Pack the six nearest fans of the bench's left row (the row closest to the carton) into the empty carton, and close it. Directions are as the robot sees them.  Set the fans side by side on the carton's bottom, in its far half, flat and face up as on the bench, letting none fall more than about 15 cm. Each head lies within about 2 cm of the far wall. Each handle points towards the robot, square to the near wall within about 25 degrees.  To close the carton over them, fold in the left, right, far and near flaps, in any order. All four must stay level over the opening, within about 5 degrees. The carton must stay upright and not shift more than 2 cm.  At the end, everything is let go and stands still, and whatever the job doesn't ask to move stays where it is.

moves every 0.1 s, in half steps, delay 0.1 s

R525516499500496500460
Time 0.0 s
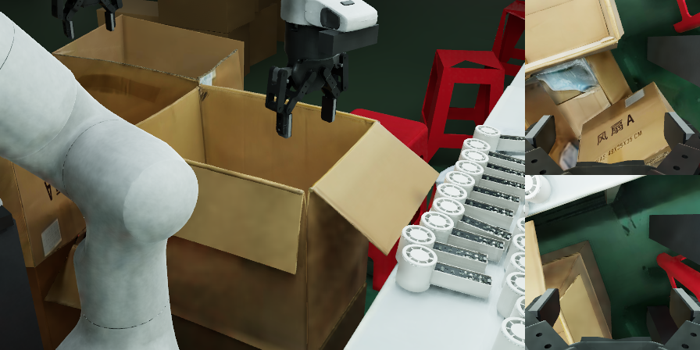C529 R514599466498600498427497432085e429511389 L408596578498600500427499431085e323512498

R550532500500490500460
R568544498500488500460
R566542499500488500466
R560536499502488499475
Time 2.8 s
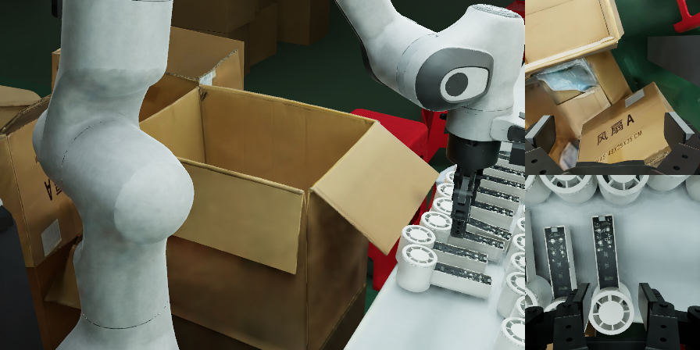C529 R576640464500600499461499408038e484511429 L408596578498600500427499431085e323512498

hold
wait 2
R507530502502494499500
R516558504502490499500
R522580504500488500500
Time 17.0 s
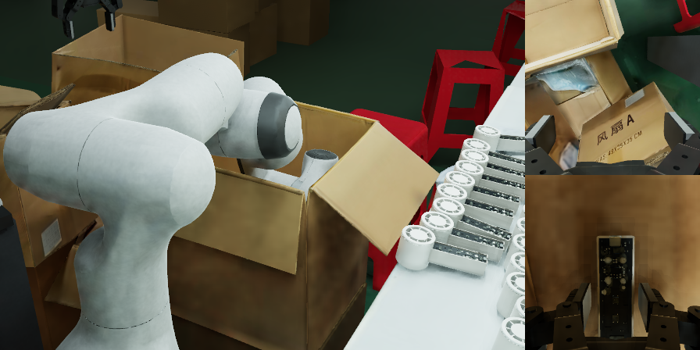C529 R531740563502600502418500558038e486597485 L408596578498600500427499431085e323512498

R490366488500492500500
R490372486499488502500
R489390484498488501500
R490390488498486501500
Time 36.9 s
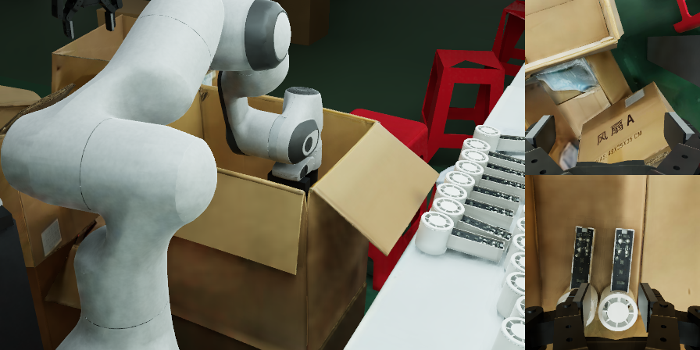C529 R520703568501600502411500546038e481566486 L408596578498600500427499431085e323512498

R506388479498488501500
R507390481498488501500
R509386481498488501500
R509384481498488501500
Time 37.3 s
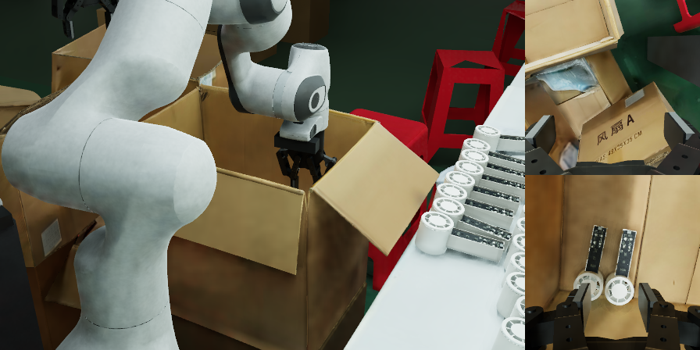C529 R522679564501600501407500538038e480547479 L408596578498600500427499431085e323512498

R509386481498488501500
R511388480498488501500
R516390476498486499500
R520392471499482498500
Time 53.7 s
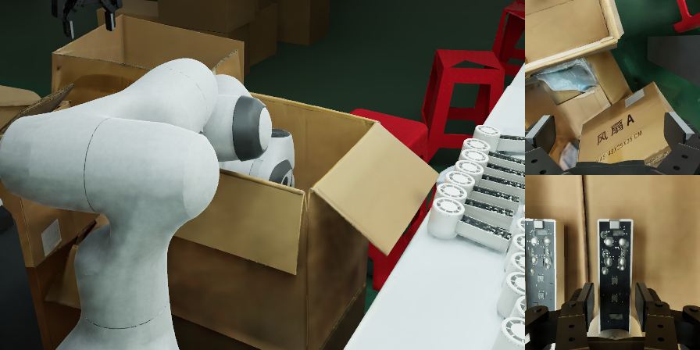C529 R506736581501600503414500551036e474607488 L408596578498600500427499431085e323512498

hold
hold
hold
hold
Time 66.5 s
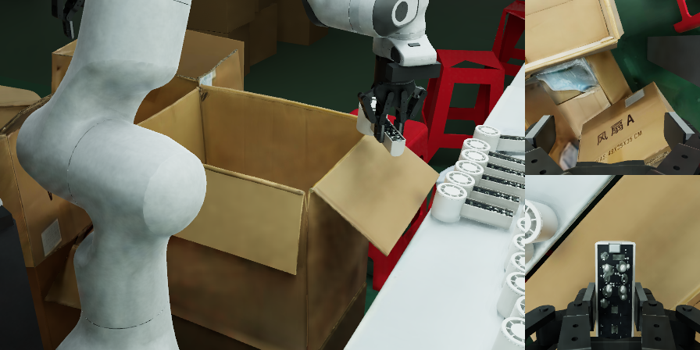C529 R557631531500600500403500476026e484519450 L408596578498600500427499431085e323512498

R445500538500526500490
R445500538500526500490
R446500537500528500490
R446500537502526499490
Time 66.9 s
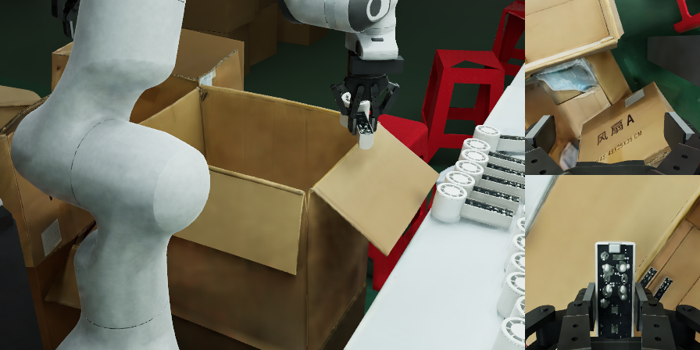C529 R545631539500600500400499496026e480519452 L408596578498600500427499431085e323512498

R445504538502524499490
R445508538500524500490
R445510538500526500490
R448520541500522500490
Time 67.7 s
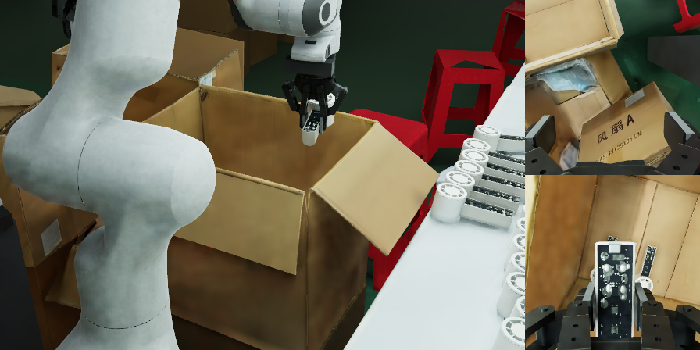C529 R522638554500600500404500529026e474522459 L408596578498600500427499431085e323512498

R464552534500512500490
R467556531502510499490
R471558528502506499490
R474560525
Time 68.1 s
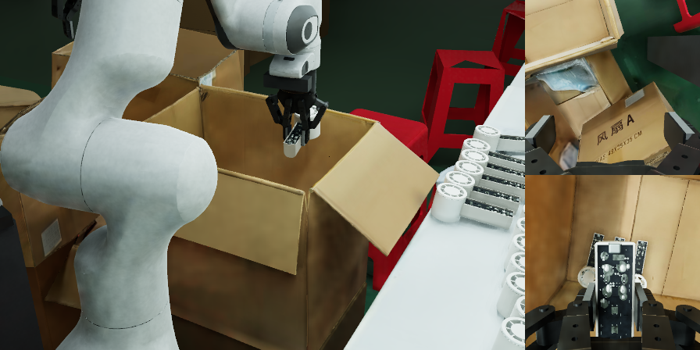C529 R515649561501600500406501535026e473527466 L408596578498600500427499431085e323512498

R476562526502504499490
R475562526
R474560525502504499490
R474562525501504502490
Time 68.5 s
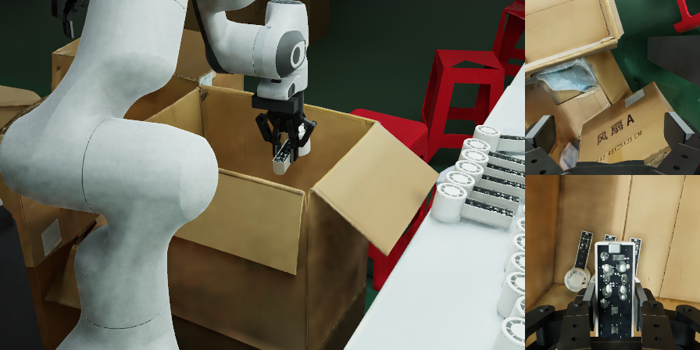C529 R509661565501600501407501537026e472534473 L408596578498600500427499431085e323512498

R475562526502504501490
R475562526502504501490
R474562525502504499490
R475562526500504500490
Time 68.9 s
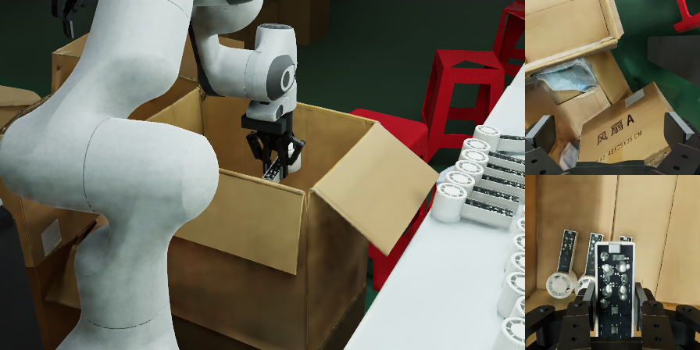C529 R503676570501600501408500540026e472544480 L408596578498600500427499431085e323512498

R476562526502504499490
R476562526502504499490
R474562525502504499490
R475560526500504500490
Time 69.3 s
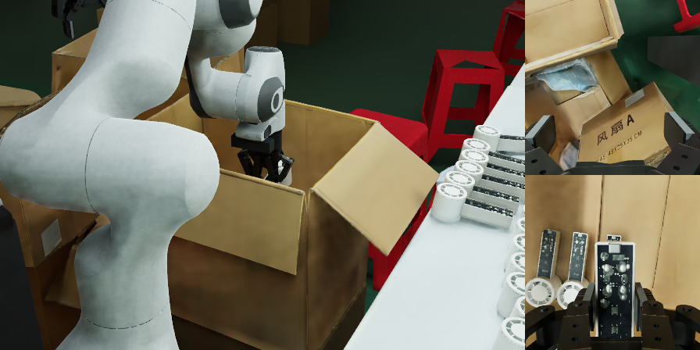C529 R499687574502600501409501542026e470553485 L408596578498600500427499431085e323512498

R475562526502504501490
R478562525502504501490
R476562524502504499490
R476564526500504500490
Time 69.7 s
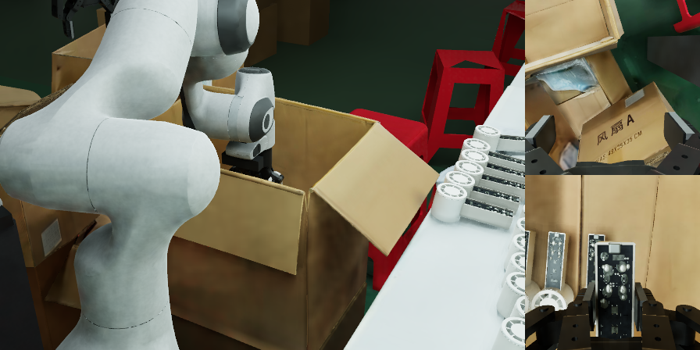C529 R493700579501600502410500544026e469565489 L408596578498600500427499431085e323512498

R478566525
R486566523500504500490
R495568518
R498566515
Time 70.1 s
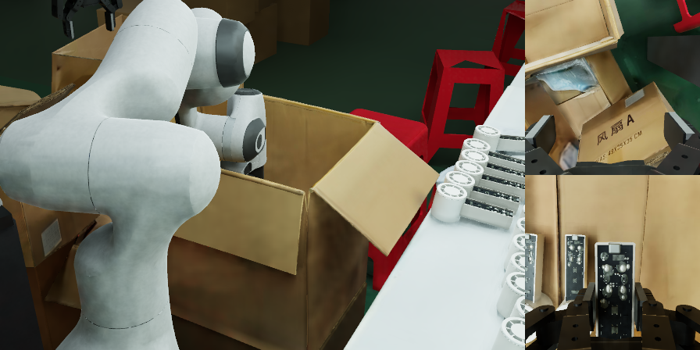C529 R489714583502600502411501546026e467579492 L408596578498600500427499431085e323512498

R502562512e488576502
R503540510e487554500
R501530510
R500526508
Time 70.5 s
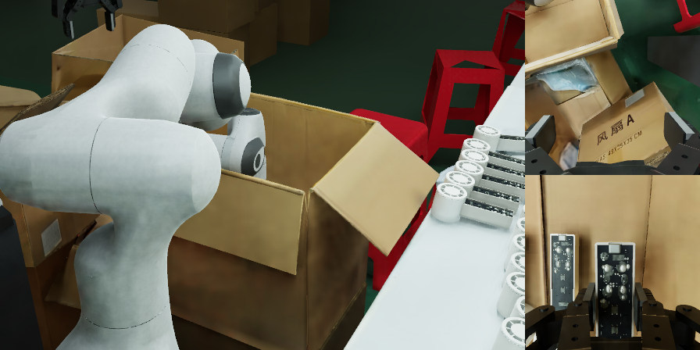C529 R489725585502600502411501546026e465594492 L408596578498600500427499431085e323512498

R507532504
R507528504
R504518505
R501508504
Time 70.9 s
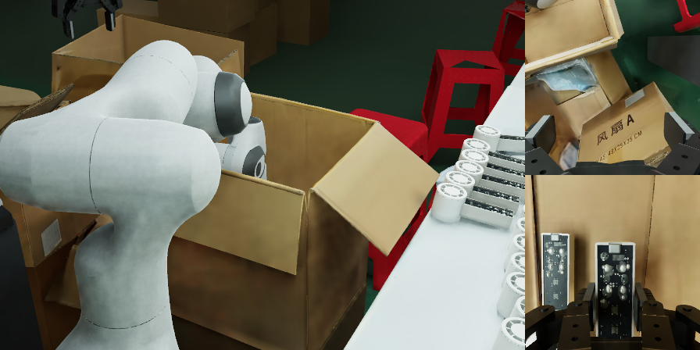C529 R490731586502600502411501546026e466600491 L408596578498600500427499431085e323512498

R502510501
R504512501
R505516503
R504512501
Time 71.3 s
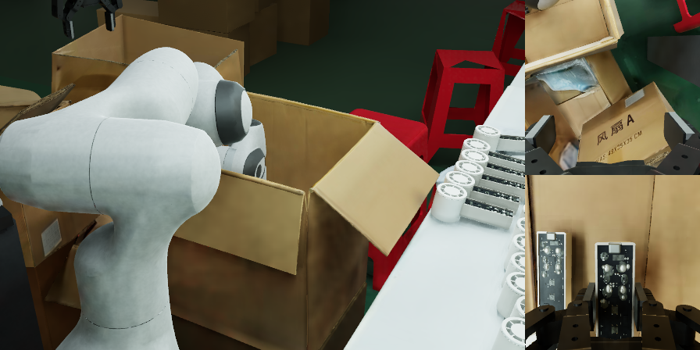C529 R490733586502600502411501546026e466603490 L408596578498600500427499431085e323512498

R502508501
R501504502
R501504502
R502504499
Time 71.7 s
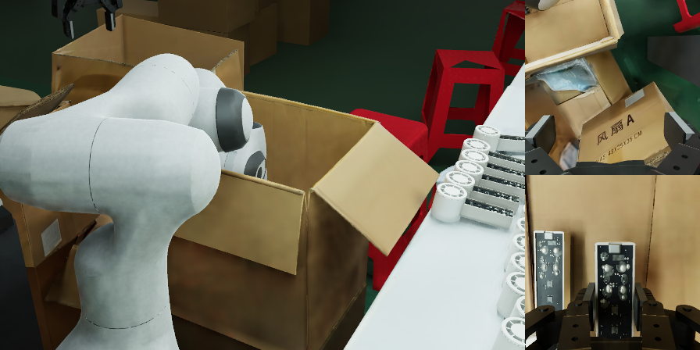C529 R490734586502600502411501546026e466606490 L408596578498600500427499431085e323512498

R504502499500502500514
R504500499502502499512
R502500499502502499512
R499502498500500500505
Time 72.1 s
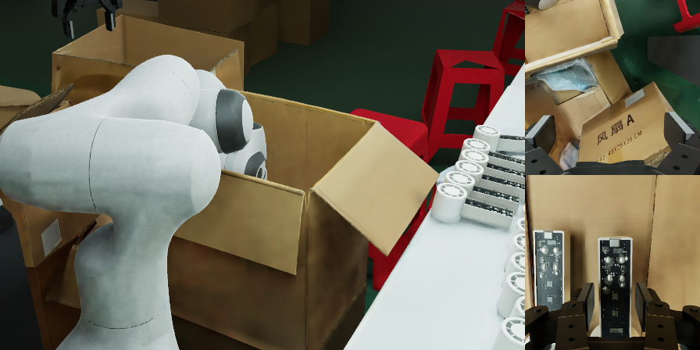C529 R490734586502600502411501546036e466606490 L408596578498600500427499431085e323512498

hold
hold
hold
hold
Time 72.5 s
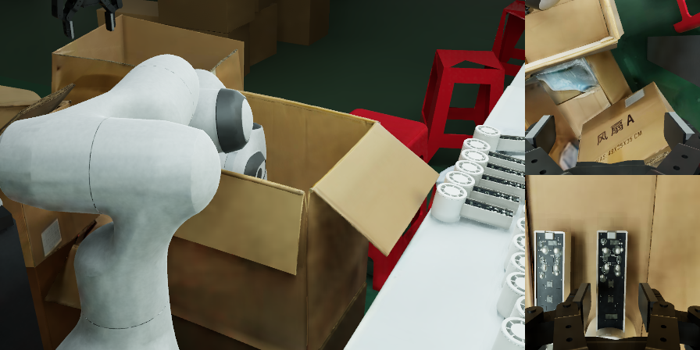C529 R490734586502600502411501546038e466603490 L408596578498600500427499431085e323512498

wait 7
R506452492
R511404482500498500500
R524372468499494502500
R532380461497492503500
R544404460498492501500
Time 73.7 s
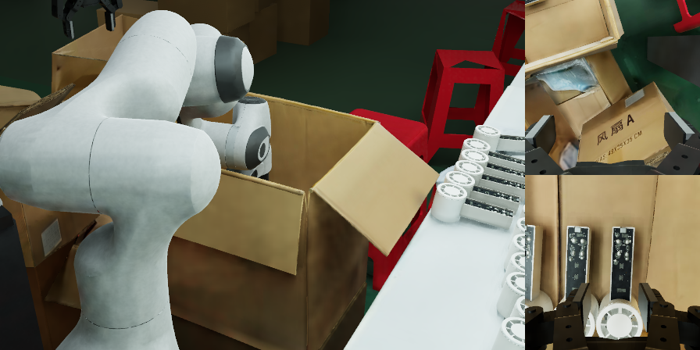C529 R495712582501600502410500543038e467579491 L408596578498600500427499431085e323512498

R543404462500492500500
R537392464500492500500
R537392462498492501500
R542396460496492501500
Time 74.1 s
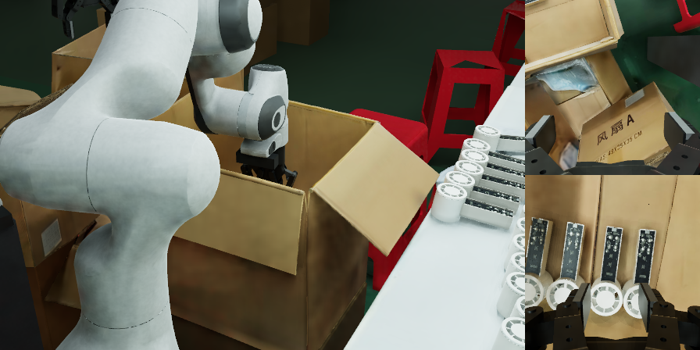C529 R502694577501600502408500538038e470561488 L408596578498600500427499431085e323512498

R543398462498492501500
R542394465498492501500
R538394461498492501500
R539396463498492501500
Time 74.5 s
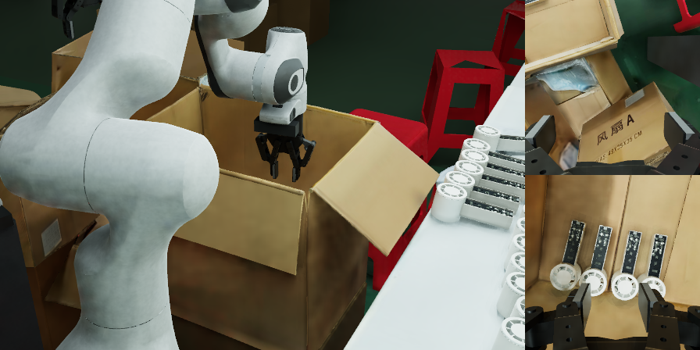C529 R511672570501600501405500532038e473544479 L408596578498600500427499431085e323512498

R541396463498492501500
R543398462498492501500
R545400461498490501500
R556414456498482501500
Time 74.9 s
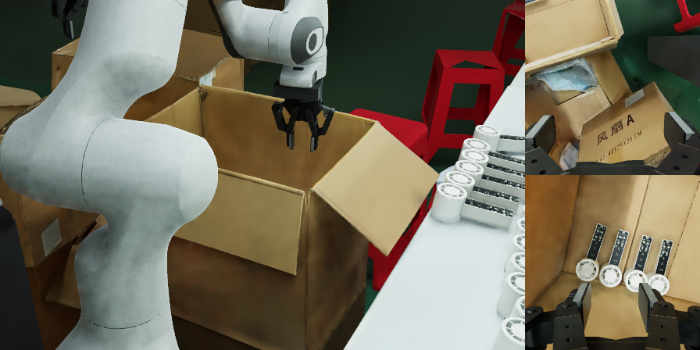C529 R520650563501600501403500526038e474531469 L408596578498600500427499431085e323512498

R567426453498476501500
R568454456498474501500
R562472463498472501500
R546486472499474502500
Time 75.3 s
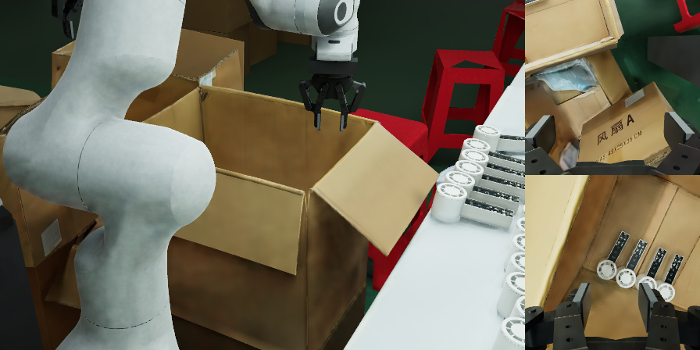C529 R534637555501600500400501508038e477525462 L408596578498600500427499431085e323512498

R550490472501474502500
R559492468501470502500
R548496473500476500500
R546498473498476501500
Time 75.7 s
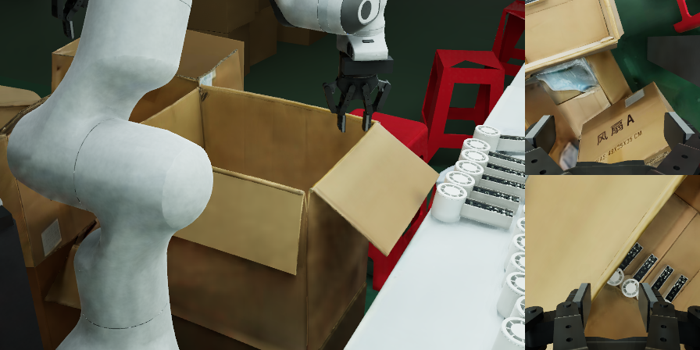C529 R546635548500600500401500488038e481525459 L408596578498600500427499431085e323512498

R549498475498470501500
R549498475501478502500
R554500471501478502500
R550500472501470502500
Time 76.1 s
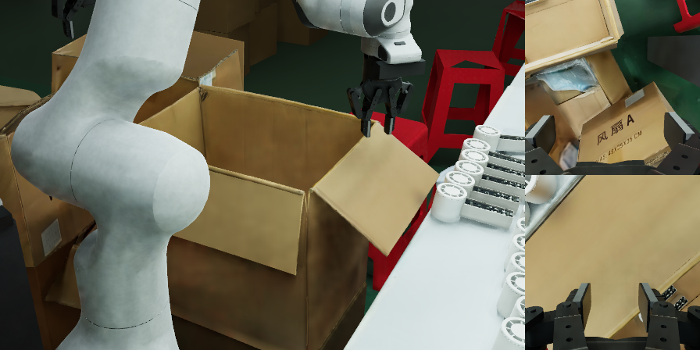C529 R557635542500600500405500467038e486526458 L408596578498600500427499431085e323512498

R546500478500476500500
R553502474500476500500
R553504474498470501500
R547504475499476502500
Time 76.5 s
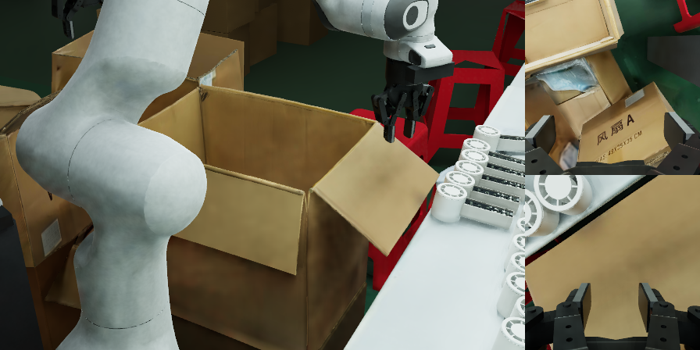C529 R566635538501600500413501451038e490527456 L408596578498600500427499431085e323512498

R552504472501476502500
R553504474501472502500
R547504477500476500500
R553508474498476501500
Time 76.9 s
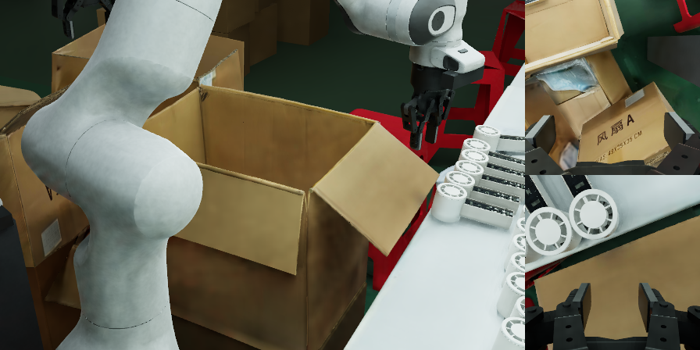C529 R578636532500600500424500435038e495530455 L408596578498600500427499431085e323512498

R551506474500470500500
R547506475501476502500
R552508472501478502500
R547508477499474502500
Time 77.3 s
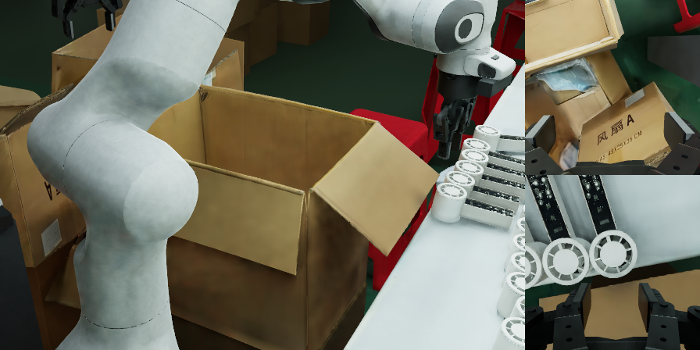C529 R589638525500600500439500420038e502534454 L408596578498600500427499431085e323512498

R546506480500476500500
R540506480501480502500
R530504483500484500500
R526504488498486501500
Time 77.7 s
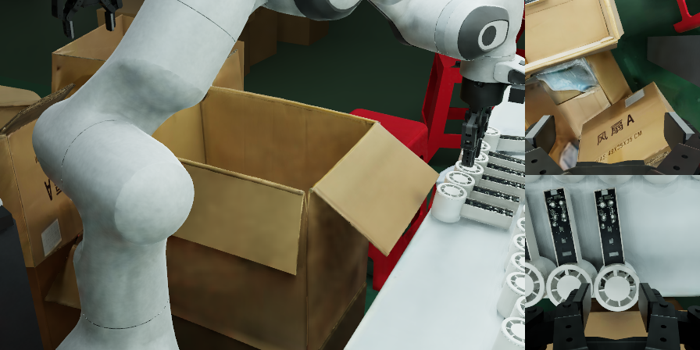C529 R597639522500600500452500413038e506538453 L408596578498600500427499431085e323512498

R520502492498490501500
R515502493501492502500
R514500492501492502500
R512502490501494502500
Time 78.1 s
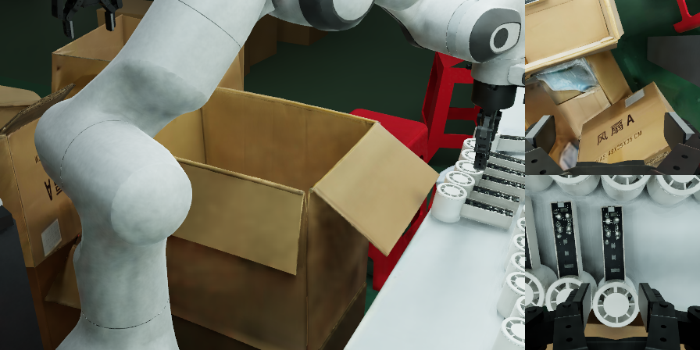C529 R602639520500600500458500409038e509541452 L408596578498600500427499431085e323512498

R511502495500494500500
R509502495500494500500
R509502495500494500500
R507500496
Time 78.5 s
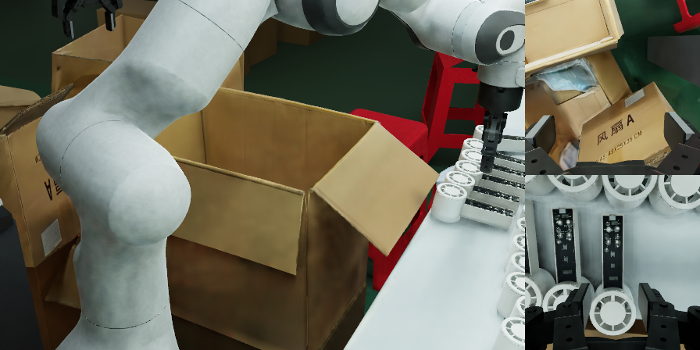C529 R604640518500600500463500407038e510542452 L408596578498600500427499431085e323512498

hold
hold
hold
hold
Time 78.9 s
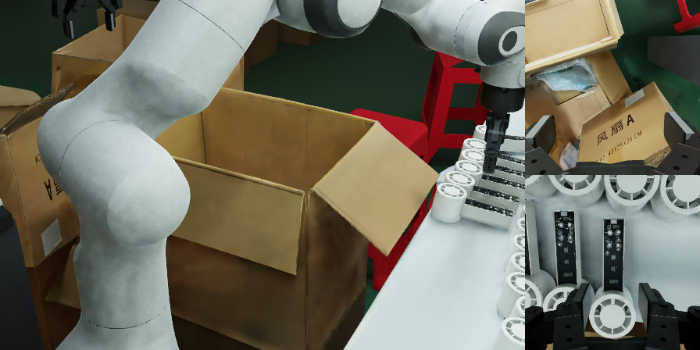C529 R605640518500600500464500407038e511542452 L408596578498600500427499431085e323512498

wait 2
R508530498
R517558495498502501500
R524578495
R520572498
